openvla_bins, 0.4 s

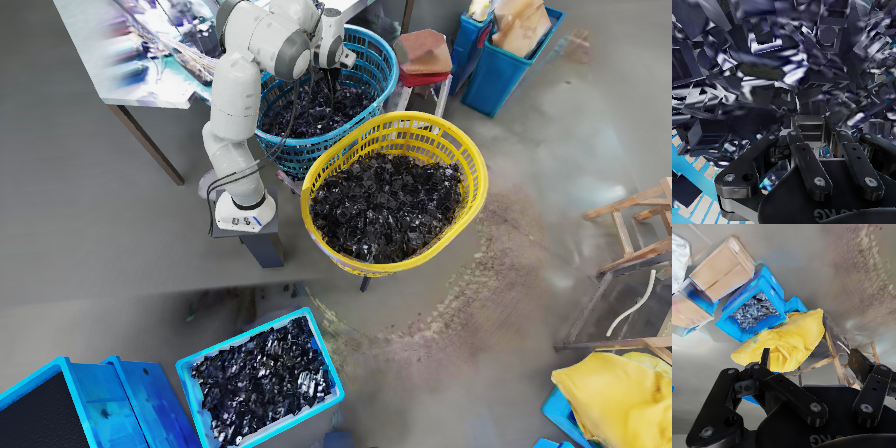R 407 597 518, 46 29 84, -10 -92 38, 88. L -15 -536 1336, 0 40 92, -43 -83 36, 30. Camera 1688, 0 -40 -92

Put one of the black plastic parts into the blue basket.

128 128 128 128 128 128 255 128 131 136 128 128 128 0
